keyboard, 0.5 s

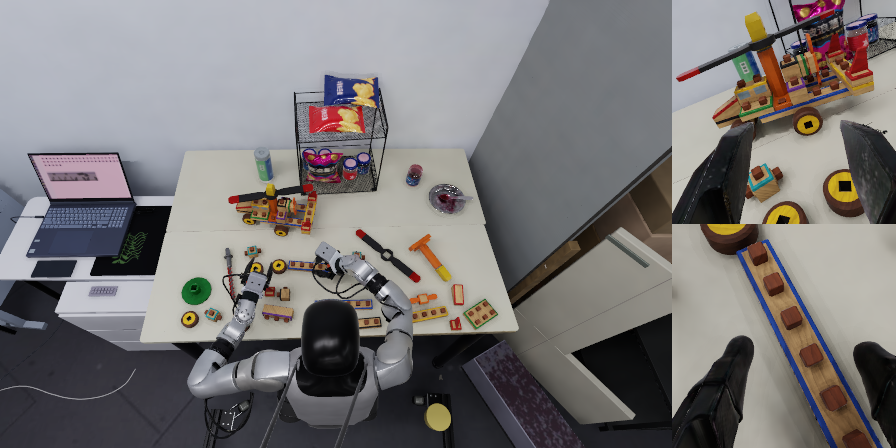R -30 1110 529, -61 71 35, 50 1 86, 55. L -211 1014 489, 19 3 98, 93 31 -19, 49. Camera 1169, 1 85 53, 100 -2 0

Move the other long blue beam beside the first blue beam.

R> a9 f25 w9
